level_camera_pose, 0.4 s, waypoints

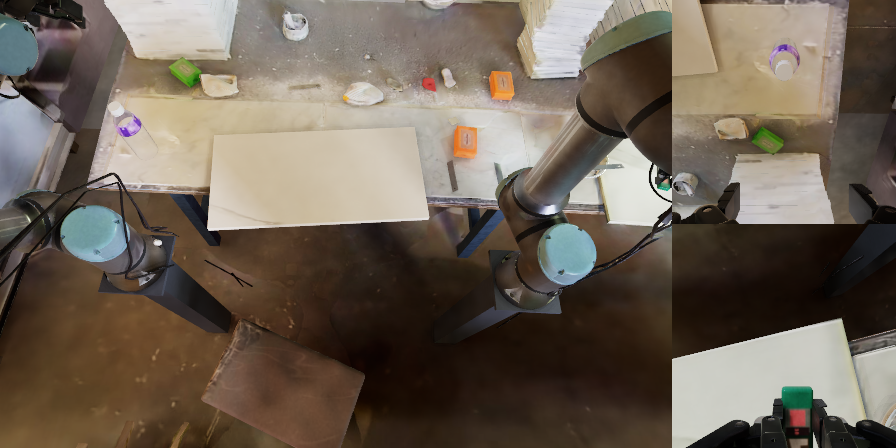R 848 897 521, 0 100 0, -95 0 30, 26. L -555 591 709, 2 88 48, -100 0 4, 88. Camera 1015, 1 91 41, 100 -1 0
R712724380500600500405500530026 L361648427502588548400500504088

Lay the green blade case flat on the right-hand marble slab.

R712734380500600500405500530000
